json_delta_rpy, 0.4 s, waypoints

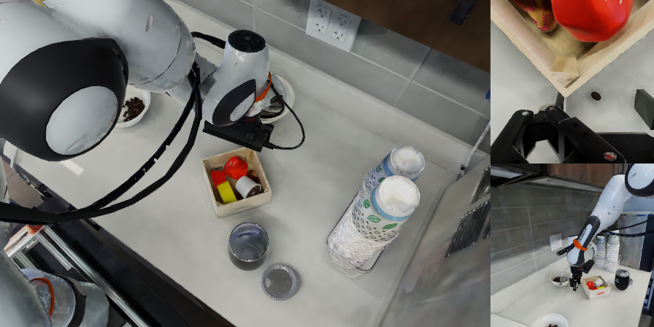R 543 -1 14, -4 -1 -100, -31 95 0, 68. Camera 170 -318 852, 35 29 -89, 64 -76 0

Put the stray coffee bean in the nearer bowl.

{"arm": {"position": {"x": 1.0, "y": -5.1, "z": -1.9}, "rotation": {"roll": -0.5, "pitch": 0.1, "yaw": 1.6}, "grip": 0.81}}
